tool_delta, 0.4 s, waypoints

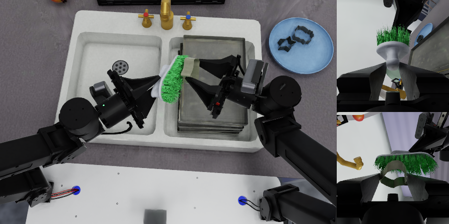R 62 573 284, -91 -8 41, -38 -24 -89, 52. L -21 584 259, 82 -1 57, 26 89 -36, 23. Camera 816, 1 95 31, 100 -1 0

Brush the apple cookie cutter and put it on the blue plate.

R500497500502500500459 L515502493498503501477
